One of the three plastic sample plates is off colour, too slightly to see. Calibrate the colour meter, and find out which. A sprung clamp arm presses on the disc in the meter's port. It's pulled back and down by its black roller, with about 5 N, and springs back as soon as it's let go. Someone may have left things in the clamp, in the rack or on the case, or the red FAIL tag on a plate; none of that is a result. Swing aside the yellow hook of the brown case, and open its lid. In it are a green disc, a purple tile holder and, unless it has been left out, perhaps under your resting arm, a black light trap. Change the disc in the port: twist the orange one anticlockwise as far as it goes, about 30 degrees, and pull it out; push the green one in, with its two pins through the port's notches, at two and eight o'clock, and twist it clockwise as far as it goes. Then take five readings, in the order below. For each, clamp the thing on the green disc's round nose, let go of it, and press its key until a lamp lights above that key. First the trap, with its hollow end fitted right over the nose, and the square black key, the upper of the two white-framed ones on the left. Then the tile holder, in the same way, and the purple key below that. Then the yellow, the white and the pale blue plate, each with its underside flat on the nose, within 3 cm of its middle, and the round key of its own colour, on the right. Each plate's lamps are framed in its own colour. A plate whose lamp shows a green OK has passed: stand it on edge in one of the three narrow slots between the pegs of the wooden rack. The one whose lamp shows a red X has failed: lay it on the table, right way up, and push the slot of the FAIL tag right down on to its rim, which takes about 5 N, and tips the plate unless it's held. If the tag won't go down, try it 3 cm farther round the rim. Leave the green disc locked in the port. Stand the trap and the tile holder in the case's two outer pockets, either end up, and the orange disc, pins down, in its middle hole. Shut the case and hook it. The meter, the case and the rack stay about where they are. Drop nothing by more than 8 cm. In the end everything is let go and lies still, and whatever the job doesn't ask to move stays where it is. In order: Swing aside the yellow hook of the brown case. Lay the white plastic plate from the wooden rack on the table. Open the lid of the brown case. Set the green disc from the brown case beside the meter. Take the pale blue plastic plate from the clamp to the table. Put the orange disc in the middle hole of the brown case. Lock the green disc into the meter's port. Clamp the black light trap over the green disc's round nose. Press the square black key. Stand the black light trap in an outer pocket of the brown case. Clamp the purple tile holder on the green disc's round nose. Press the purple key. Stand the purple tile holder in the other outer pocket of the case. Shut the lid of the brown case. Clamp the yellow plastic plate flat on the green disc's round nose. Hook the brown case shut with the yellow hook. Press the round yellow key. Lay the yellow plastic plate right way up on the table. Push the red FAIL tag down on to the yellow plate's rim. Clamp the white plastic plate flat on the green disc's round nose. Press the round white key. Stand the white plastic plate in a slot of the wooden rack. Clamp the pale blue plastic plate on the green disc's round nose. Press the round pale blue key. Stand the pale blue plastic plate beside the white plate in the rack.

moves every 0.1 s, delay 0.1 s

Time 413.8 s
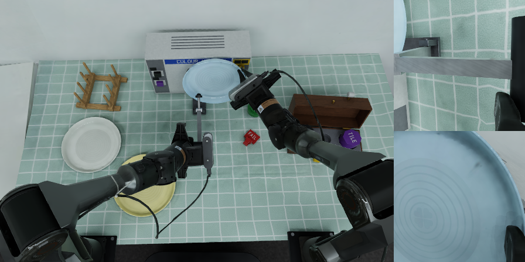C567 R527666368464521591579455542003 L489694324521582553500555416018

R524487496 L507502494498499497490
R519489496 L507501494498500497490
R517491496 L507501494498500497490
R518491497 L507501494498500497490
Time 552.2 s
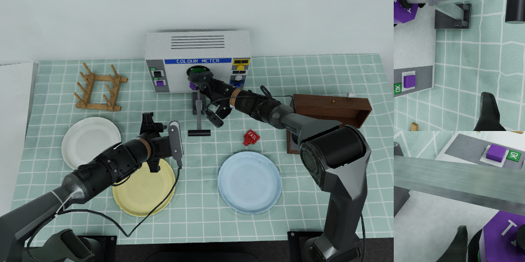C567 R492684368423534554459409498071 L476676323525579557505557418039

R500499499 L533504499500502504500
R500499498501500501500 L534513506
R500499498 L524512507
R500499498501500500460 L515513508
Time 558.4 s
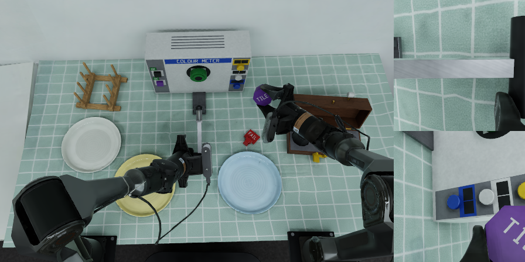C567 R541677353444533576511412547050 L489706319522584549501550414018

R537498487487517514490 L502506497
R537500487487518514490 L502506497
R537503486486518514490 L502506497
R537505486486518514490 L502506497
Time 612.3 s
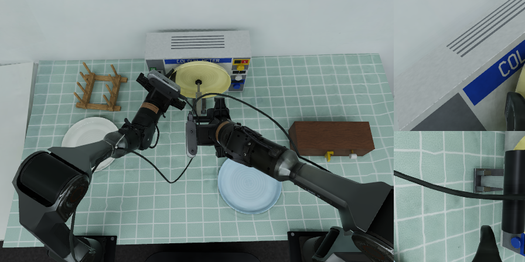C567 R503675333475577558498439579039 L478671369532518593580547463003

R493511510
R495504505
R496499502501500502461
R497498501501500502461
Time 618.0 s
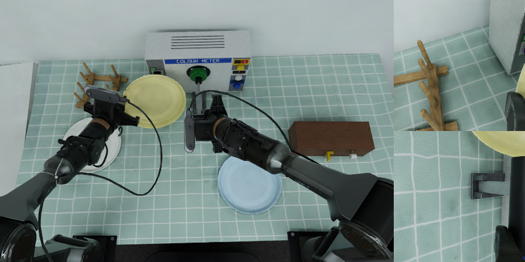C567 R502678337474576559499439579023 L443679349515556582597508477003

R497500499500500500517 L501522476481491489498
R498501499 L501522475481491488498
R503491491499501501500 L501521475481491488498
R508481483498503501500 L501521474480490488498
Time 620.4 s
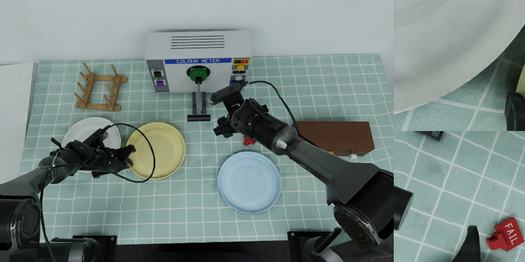C567 R523685337503591540593483531058 L443710313533592520582461543002

R512510494491524508500 L502504498
R511510493492524507500 L502504498
R510511493492524507500 L502504498
R510511494492524507500 L501503498
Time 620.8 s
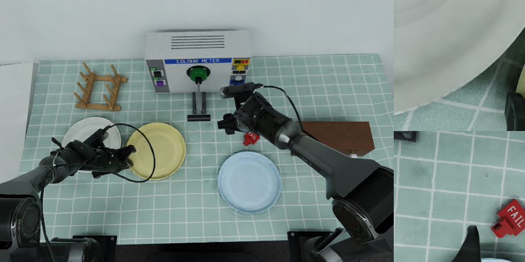C567 R527688336505595532599492507058 L444710313533592519582462543002

R509511494491524506500 L501502499
R509511494491524506500
R508512494492524506500 L501501499
R508513495492524506500
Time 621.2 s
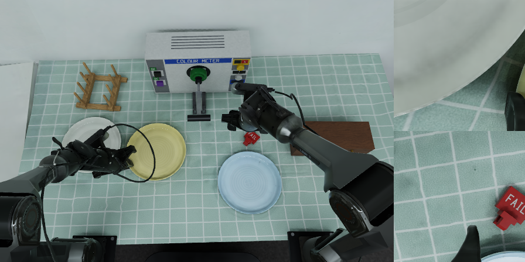C567 R530691335506597524598499481058 L444711313533592519582462542002

R506513496492524506500
R506513496491524505500
R505513496491524505500
R505513495491525505500
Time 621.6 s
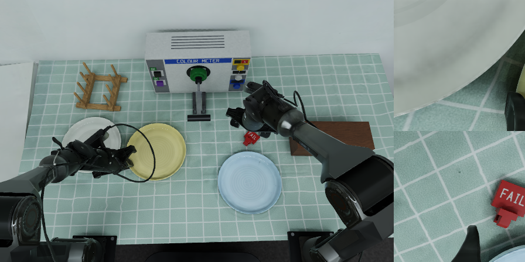C567 R533695335506599515590501455058 L444711313533592519582462542002

R504513495491525505500
R504513496491525505500
R502513496494517504500
R500512496496509502500
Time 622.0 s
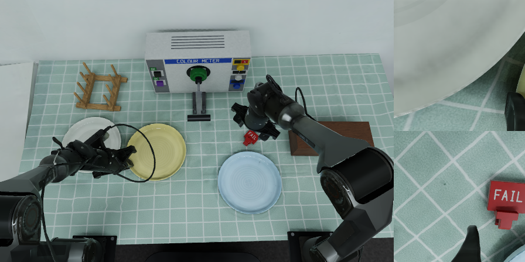C567 R535699335503600506575501434058 L444711313533592519582462542002

R499511496497503501500
R499512496
R499513496
R500513496
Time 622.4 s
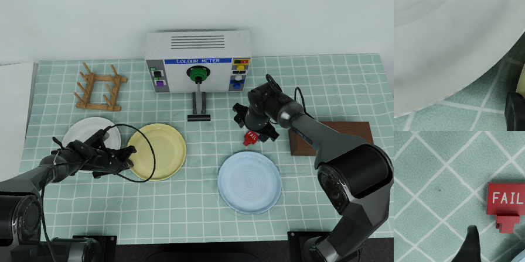C567 R535701335504600504574500432058 L444711313533592519582462542002

R500510496
R500507496
R500505496
R500504496
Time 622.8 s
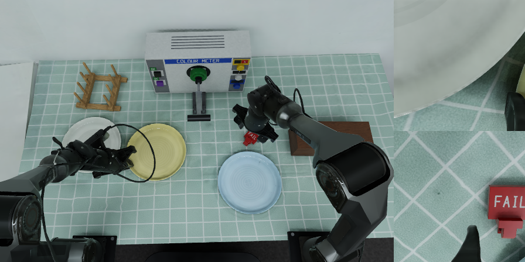C567 R535703335504600504573500432058 L444711313533592519582462542002

R499504495
R499504496
R499503497
R499503497
R499503497
R499503497
R499502497
R499502497
R500502497
R500502498
R500502498
R499502498
R499501498
R500502498
R500501498
R499501498
R499501498
R500501498
R500501498
R499501498
R499501498
R501509499 L500500500500500500519
R502516500 L500500500500500500519
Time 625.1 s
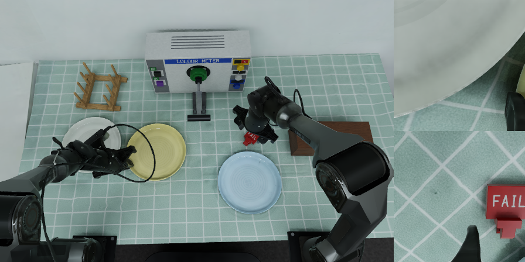C567 R535703335503600504573500432058 L444711313533592519582462542008

R503519501 L500500500500500500512
R503513500
R502511500500501500500
R501510500
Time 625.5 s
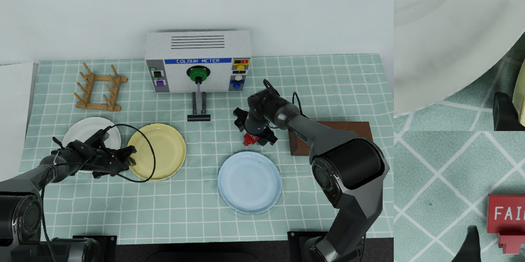C567 R536708335503600503573500431058 L444711313534592519582462542020

R500511500
R501509499
R501509499
R501509499
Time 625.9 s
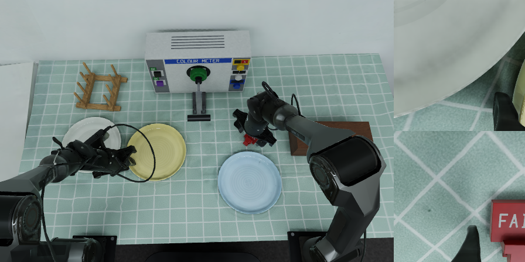C567 R536711335503600503573500431058 L444711313534592519582462542020

R501509499
R501506499
R501504499
R501502498
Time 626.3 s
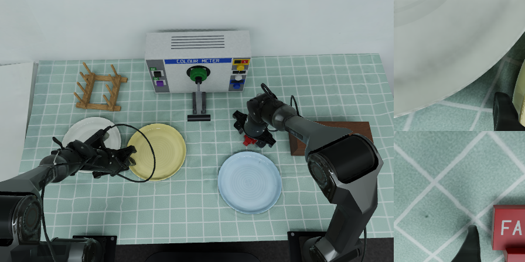C567 R536713335503600503573500431058 L444711313534592519582462542020

R501502498
R501501498
hold
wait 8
R500500500500500500460 L495486497501501501500
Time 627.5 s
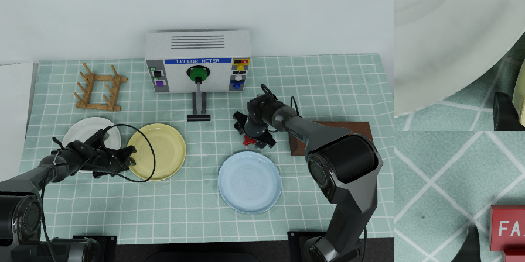C567 R536713335503600503572500431058 L444711313534592519582462542020

R500500500500500500460 L491472494501502501500
R500500500500500500460 L495471493504509503500
R500500500500500500462 L501477493505516505500
R500500500500500500462 L507485494507520506516
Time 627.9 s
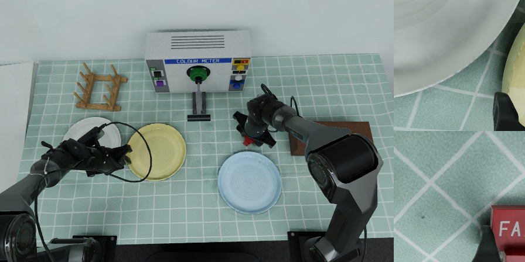C567 R536714335503600503572500431039 L442703312532593520586463535020

R500500500500500500462 L510489495508523507516
R499487500501498500490 L511490496509524507507
R498474500502496500490 L511490497509524507500
R493473499507489501490 L512490497509524507500
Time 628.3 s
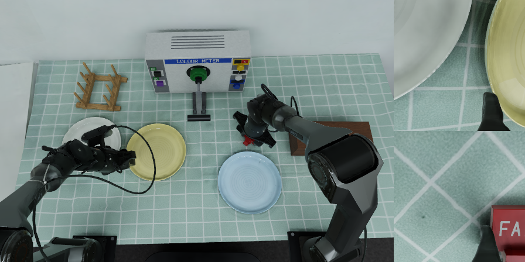C567 R536712335503600503572500431039 L445701311531593520594467509035

R489476498511483501490 L512490497509524507500
R486484497513478501490 L511489496509523507500
R485490497514476501490 L511488496510523507500
R484491498515476501490 L511488496510523507500
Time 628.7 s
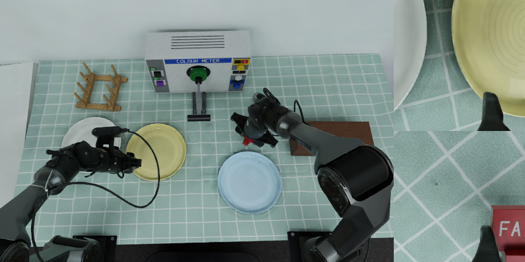C567 R533707333500599514584507446039 L448698310529593521595475481035

R484490498515476501490 L511488496510524507500
R483488498516476501490 L511488496510524507500
R483488498516476501490 L511488496510523507500
R483487498516476501490 L511488496510523507500
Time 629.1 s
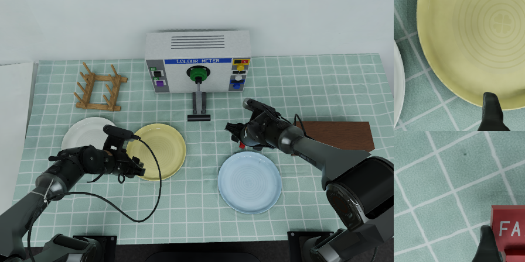C567 R529705331494596527594515469039 L452695308528593524588485455035

R483486498516476501490 L510488496510523507500
R482485497516476501490 L510488496510523507500
R482485496516476502490 L510488496510523507500
R482485496516476502490 L510488496510523507500
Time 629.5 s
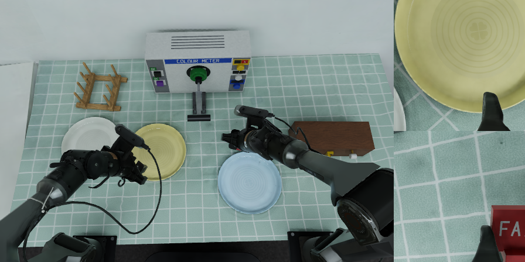C567 R525703329485591539598519495039 L455692307528592526574497433035

R481484495516476502490 L510488496510523508500
R481484495516476502490 L510489496510523508500
R480483494517476502490 L510489496510522507500
R480483494517476502490 L509489496511522507500
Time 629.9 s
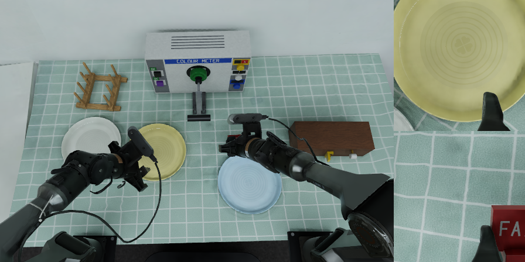C567 R520700326473584546596520521039 L458690306527592529554510417035

R480483493517476502490 L510488496511522507500
R480483492517476502490 L510488496511523507500
R480483491517476502490 L510488497511523507500
R480483490517476502490 L510488497511522507500
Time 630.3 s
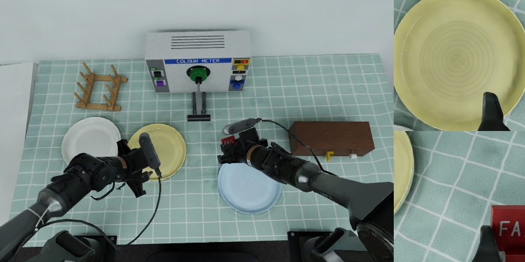C567 R516697324460576551588516545039 L462687305528591531530522407035

R480483489518477502490 L511488496511522507500
R480482488518477502490 L511488496511522507500
R480482488518477503490 L511487495511522507500
R480482488517478503490 L510487495511522507500
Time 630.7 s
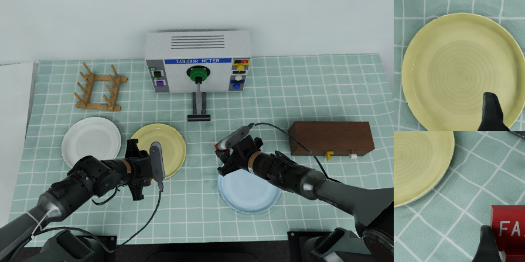C567 R511694320447568551574508567039 L465684304530589534504534406035

R480482486518477503490 L510487494511522507500
R481481485518477503490 L510487494511522507500
R481481485518478503490 L510486494511522507500
R482481485518478503490 L510486493512522507500
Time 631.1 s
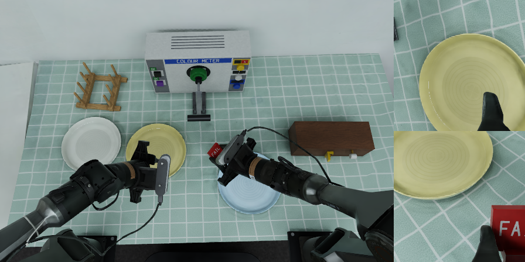C567 R505691315433558546556498583039 L469681302532588536478544413035

R483481484519478503490 L510486493512522507500
R483481483519478504490 L510486493512521507500
R483482482519478504490 L510486493512521507500
R483482482518478504490 L510486493512521507500
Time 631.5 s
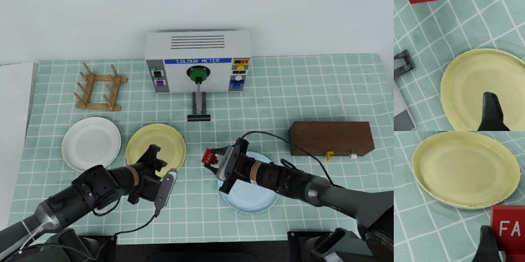C567 R501686309422548539536483592039 L473677300534586538454551427035

R483484482518479503490 L510486493512521506500
R484487481517479503490 L510486494513521507500
R485489480517479503490 L510487494513521507500
R486489479517479503490 L510487494513521507500
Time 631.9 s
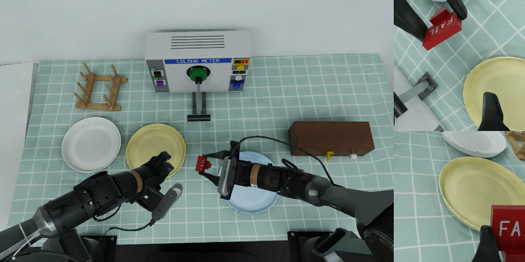C567 R496682304413540529516467593040 L477674298538583540434555448035

R487489479517479504490 L510488494513521507500
R491491485512485503490 L511489495513521507500
R494494492507492503490 L511490495513521507500
R496495498504496502490 L512491495513521507500
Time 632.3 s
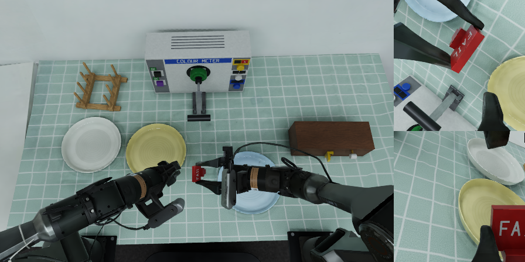C567 R494681298408535518500455589040 L480671296541581541420554473035

R497496500502498502490 L514492496513521507500
R497496500 L515493496513521507500
R497496500 L516494496513521507500
R497497500 L517495496513521507500
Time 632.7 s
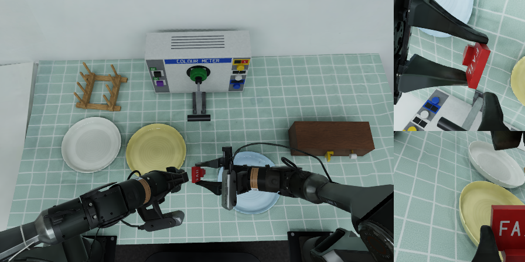C567 R494681298408535518500455589040 L484670294544580542412548500035

R497497500 L518496496513521507500
R497496500 L517502501509514505500
R497496500 L515508505505508502500
R497496500 L514511508502503500500
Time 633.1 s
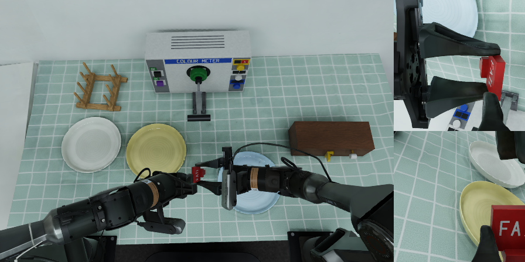C567 R494681298408535517500455589040 L489671294545579541411541520036

R497496500 L512511508
R497496500 L509511507
R497496500 L505507505
R497496500 L503507504
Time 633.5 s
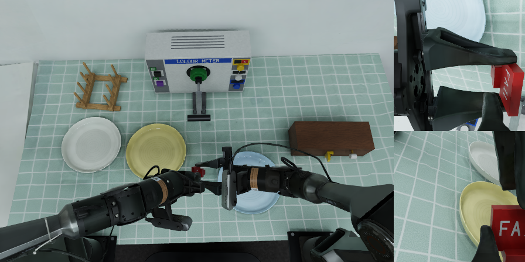C567 R493680298408534517500455589040 L492674296547578541412541522036

R498497501 L503508504
R498498501 L503510504
R498498501 L503510504
R499499500 L503510504
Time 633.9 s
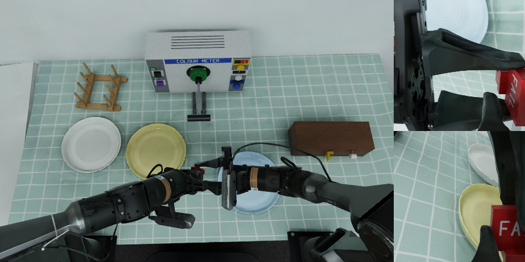C567 R493680298407533517500455589040 L494675297547578541412541522036

L502508503
L500505501
L499504500
L499504500
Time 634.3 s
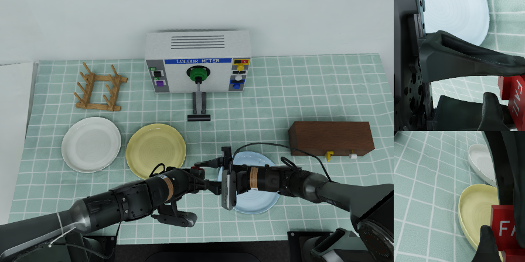C567 R493680298407533517500454589040 L494677297547578541412541522036

L499503500
L499503500
L499503500
L499503500
L499503500
L499503500
L499503500
L499503500
L499502500
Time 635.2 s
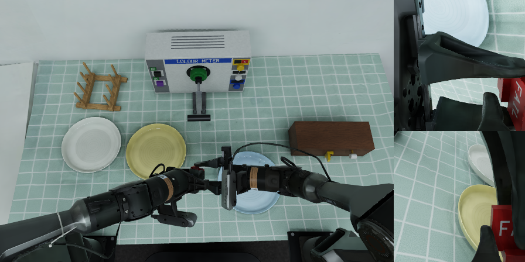C567 R493680298407533517500454589040 L494677297547578541412541522036

hold
hold
hold
L500501500500500500464
L500501500500500500464
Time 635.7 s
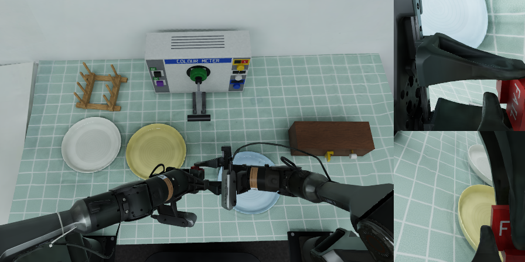C567 R493680298407533517500454589040 L494677297547578541412541522020

L500500500500500500480
L501499500501500499493
L501499500501500499493
L501499500500500499493
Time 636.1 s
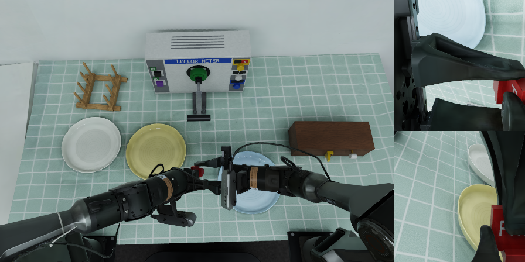C567 R493680298407533517500454589040 L494678298546578542411541521008

R500499500500500500519
R500499500500500500519
R500499500500500500516 L501498499
L501499499
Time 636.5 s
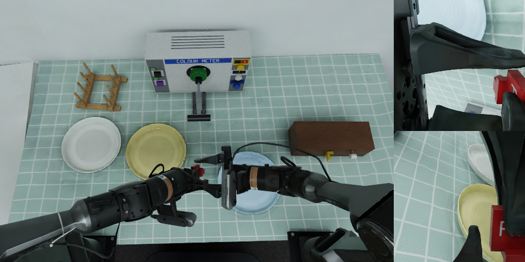C567 R493680298407533517500454589057 L494678298546578542411541522008

hold
hold
hold
R514495498500501499500 L499500500498496499493
R528491497 L496501500496492498493
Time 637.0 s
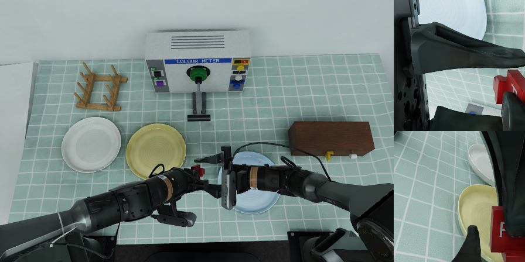C567 R493679299407533517500454589057 L494678298547578542412542521008

R535496501502508495500 L492502501493486497493
R535504505504514491500 L488504502491481498493
R530507515505519489460 L485506502490478498493
R528509525504522488460 L485505501490477498493
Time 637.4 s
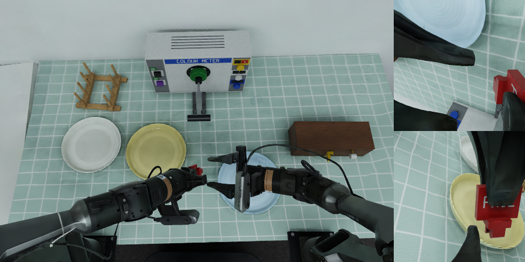C567 R504677300412537529506449586043 L491679298542580543411546500008

R524504534505523488460 L486505500491476497493
R521500538505522488477 L486505499491476497493
R516493542504521488494 L487505500492478497493
R511487544503519489500 L488505499493479498493
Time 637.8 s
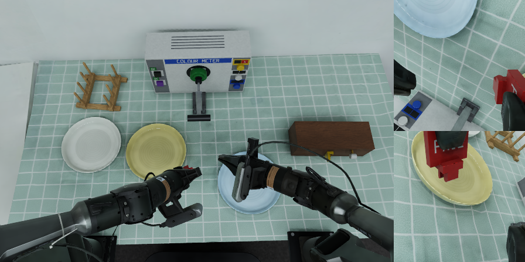C567 R510677312427546550519442579000 L488680298534583545417549473008

R508488536502516491500 L490504499495483499493
R504488534500514491500 L490504500495484500493
R501488535497513489500 L490504500495484499493
R499489535495512489500 L491504500495484499493
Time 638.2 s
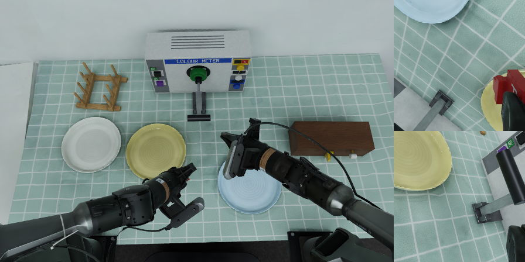C567 R510670325440550563526438574000 L485682298528585545425549455008

R497491531492511489500 L491503500495482498493
R495497519491506491500 L494502501497487500493
R489496518488503490500 L493502501497485499493
R490499511489501492500 L496500501498488499493
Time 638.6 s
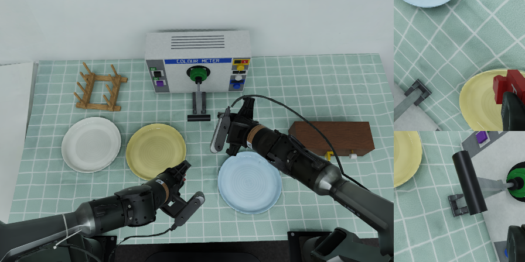C567 R508665335451559564527440575000 L482684297522587545434547441008

R481498510486499493500 L495500501497485499493
R473498509483497493500 L493501502496482498493
R477501505485496494500 L494500502497485499493
R472506501485496496500 L495501501498485499493
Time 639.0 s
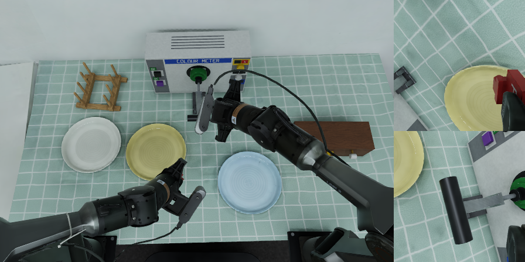C567 R500662339454570555523450583000 L480685297516588545446546429008

R467511500485496496500 L494501500498484499493
R463512500485496496500 L494501500497483498493
R462517497485497496500 L494501500498483498493
R463522495485498497500 L494501500498483498493
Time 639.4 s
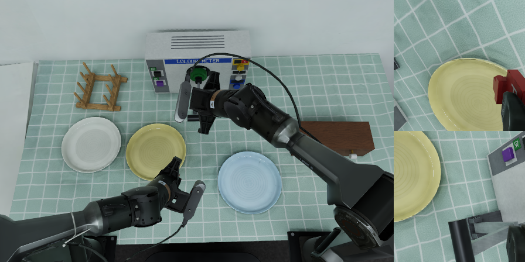C567 R489664341455578543518460590000 L479686297511589544460545420008

R462525493485498497500 L494501499498483498493
R474520494489499498500 L495499500499488499493
R476523492489499497500 L495499500499488499493
R475527491489500497500 L495500499499486499493
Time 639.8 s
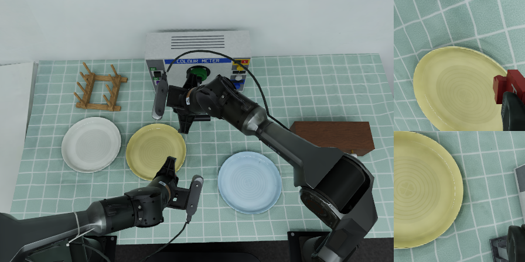C567 R478670340456583534516471594000 L477687296506590544473544414008

R470533490488499497500 L494501498498484499493
R479526490490499498500 L496500498499488499493
R482529490490499498500 L496501498499487499493
R483532489490499498500 L495501498499486499493
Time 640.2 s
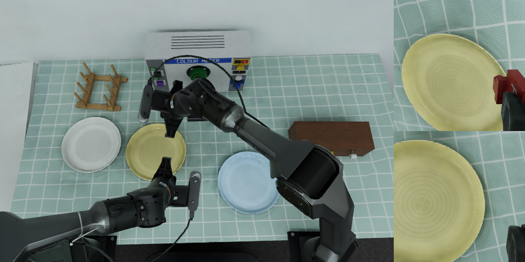C567 R470679339458587525515479597000 L475688296502590543486543411008

R480538488489499497500 L493502498498484499493
R485531489491499497500 L495500498499488499493
R488532489491499498500 L495500498499487499493
R489535489490499498500 L495500498499485499493
